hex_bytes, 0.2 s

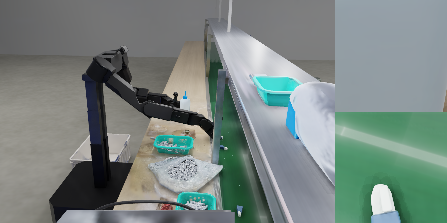R 314 781 1672, 67 73 15, 22 1 -98, 46. L 106 720 2015, 59 6 -81, -81 -1 -59, 95. Camera 788, 0 34 94, 100 0 0

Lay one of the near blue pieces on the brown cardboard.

8077FA8038008008008AF8AC80158A86879A7EC0A0
